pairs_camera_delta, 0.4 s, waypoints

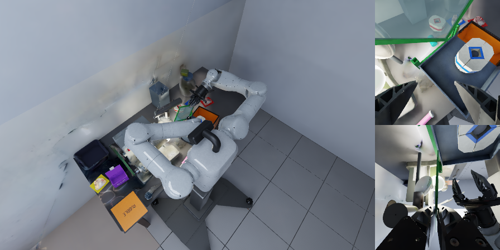R 12 -130 1243, -64 77 3, 69 59 -42, 3. L 7 36 1254, -12 7 99, 98 -17 13, 68. Camera 1260, 1 -56 -83

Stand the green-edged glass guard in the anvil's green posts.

R: position x=-11 y=-4 z=+0 rotation rx=+19.3 ry=+4.1 rz=-18.5 grip=-3 | L: position x=+0 y=+0 z=+1 rotation rx=+0.0 ry=-0.1 rz=-0.1 grip=+2
